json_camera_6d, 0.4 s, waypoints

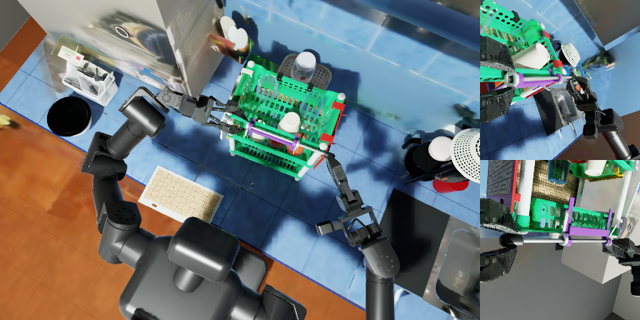R 278 -6 982, -39 -92 8, -10 -5 -99, 20. L 14 -113 1007, 92 30 26, -36 91 20, 23. Camera 1435, 0 -27 -96
{"right": {"position": [0.278, -0.006, 0.982], "rotation": [-0.915, 0.398, 0.069, -0.095, -0.046, -0.994], "gripper": 0.020}, "left": {"position": [0.014, -0.113, 1.007], "rotation": [0.175, 0.279, -0.944, -0.358, 0.911, 0.203], "gripper": 0.023}}

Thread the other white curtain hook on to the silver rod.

{"right": {"position": [0.261, -0.011, 0.984], "rotation": [-0.917, 0.392, 0.071, -0.097, -0.047, -0.994], "gripper": 0.000}, "left": {"position": [0.014, -0.113, 1.007], "rotation": [0.176, 0.278, -0.944, -0.357, 0.912, 0.202], "gripper": 0.000}}
